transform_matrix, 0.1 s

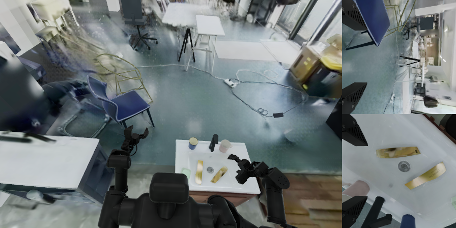R 369 -468 97, 45 21 -87, 66 58 48, 105. L 591 235 218, 95 -15 -27, -15 -99 1, 108. Camera -101 -2 1152, 67 0 -75, 4 -100 3
right matrix: -0.600 0.658 0.455 0.369 0.790 0.578 0.206 -0.468 -0.128 0.482 -0.867 0.097; gripper: 0.105
left matrix: 0.268 -0.153 0.951 0.591 -0.029 -0.988 -0.150 0.235 0.963 0.013 -0.269 0.218; gripper: 0.108

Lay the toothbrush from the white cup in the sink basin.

right matrix: -0.605 0.652 0.457 0.369 0.784 0.587 0.200 -0.469 -0.138 0.480 -0.867 0.102; gripper: 0.108
